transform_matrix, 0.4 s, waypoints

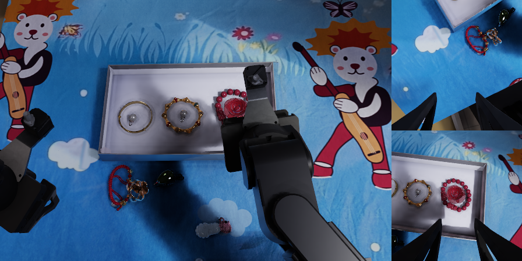R 577 -95 95, 67 14 -73, 20 -98 0, 43. L 450 201 119, 22 -12 -97, -49 -87 0, 52. Camera 292 -60 681, 42 7 -90, 6 -100 -5
right matrix: 0.717 0.203 0.667 0.577 0.151 -0.979 0.137 -0.095 0.681 0.002 -0.733 0.095; gripper: 0.043
left matrix: 0.841 -0.492 0.225 0.450 -0.476 -0.871 -0.124 0.201 0.257 -0.002 -0.966 0.119; gripper: 0.052

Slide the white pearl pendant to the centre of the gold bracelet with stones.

right matrix: 0.677 0.185 0.713 0.551 0.131 -0.983 0.131 -0.149 0.725 0.005 -0.689 0.094; gripper: 0.052
left matrix: 0.842 -0.491 0.225 0.450 -0.475 -0.871 -0.124 0.201 0.256 -0.003 -0.967 0.119
